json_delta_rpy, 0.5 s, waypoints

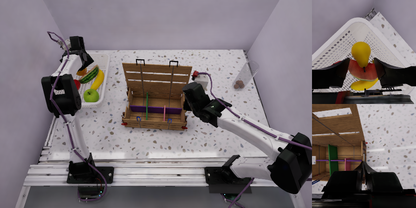R 299 -134 146, 77 3 -64, -6 -99 -11, 3. L 561 442 81, 52 51 -68, 73 -68 4, 84. Camera -118 14 850, 50 0 -87, 0 -100 0

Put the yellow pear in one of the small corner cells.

{"right": {"position": {"x": 1.2, "y": 7.2, "z": -11.3}, "rotation": {"roll": 0.1, "pitch": -1.4, "yaw": -1.0}, "grip": 0.00}, "left": {"position": {"x": 14.0, "y": 15.5, "z": -24.1}, "rotation": {"roll": -0.1, "pitch": 1.3, "yaw": -0.8}, "grip": 0.97}}
